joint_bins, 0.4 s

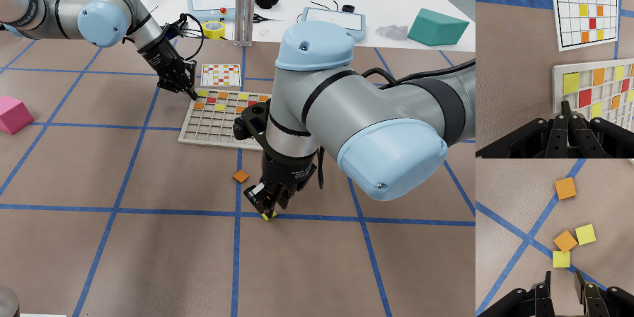R joints 116 -84 133 -140 -90 -9, 305 -70 46, 0 0 -100, 58 -82 0, 32. L joints -87 -130 -89 -54 58 8, 670 129 20, -4 -54 -84, -7 -83 55, 0. Camera 14 7 500, 67 -1 -75, 3 -100 3

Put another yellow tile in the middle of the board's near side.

126 134 121 128 128 215 95 128 128 128 128 128 128 0
